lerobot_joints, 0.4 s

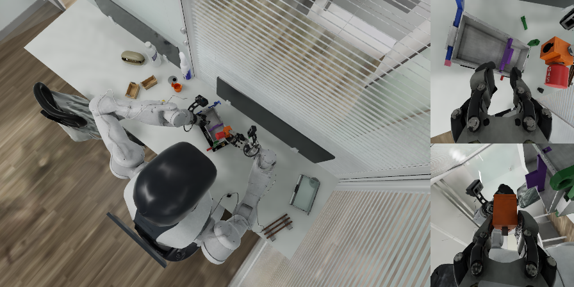R joints -57 -74 67 -78 28 29 73, 417 25 252, -3 100 -2, -40 -3 -91, 39. L joints 32 -20 -31 -132 -19 49 -33, 393 168 254, 49 -34 -80, -4 -93 37, 24. Camera 139 -96 1312, 17 13 -98, 63 -77 1
{"right_j1.pos": -57.3, "right_j2.pos": -73.8, "right_j3.pos": 67.3, "right_j4.pos": -77.7, "right_j5.pos": 27.7, "right_j6.pos": 29.4, "right_j7.pos": 72.7, "right_grip.pos": 33, "left_j1.pos": 32.3, "left_j2.pos": -20.3, "left_j3.pos": -30.5, "left_j4.pos": -131.7, "left_j5.pos": -19.2, "left_j6.pos": 49.5, "left_j7.pos": -32.9, "left_grip.pos": 20}

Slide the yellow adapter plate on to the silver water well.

{"right_j1.pos": -47.5, "right_j2.pos": -61.1, "right_j3.pos": 52.9, "right_j4.pos": -80.1, "right_j5.pos": 24.6, "right_j6.pos": 26.6, "right_j7.pos": 82.5, "right_grip.pos": 0, "left_j1.pos": 62.7, "left_j2.pos": 3.5, "left_j3.pos": -33.0, "left_j4.pos": -134.9, "left_j5.pos": -47.0, "left_j6.pos": 22.6, "left_j7.pos": 13.8, "left_grip.pos": 20}
